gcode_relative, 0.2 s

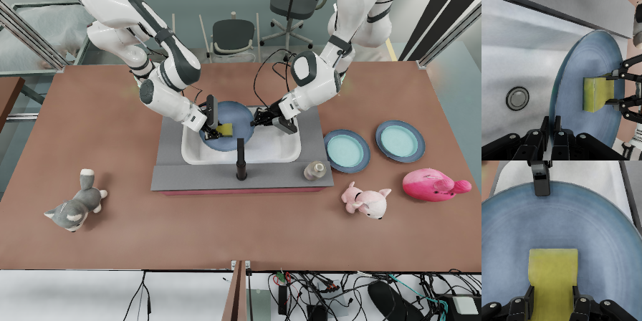R 420 -78 207, -9 52 -85, 100 5 -8, 44. L 396 67 223, 2 -72 -69, 3 -69 72, 10. Camera 826 24 937, -34 -2 -94, 0 100 -2

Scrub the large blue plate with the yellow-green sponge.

T1 G91 G1 X-22.1 Y-0.2 Z0.0 A0.1 B0.1 C0.1 S4.7
T2 G91 G1 X1.3 Y-0.1 Z0.0 A0.1 B-0.2 C0.1 S0.0
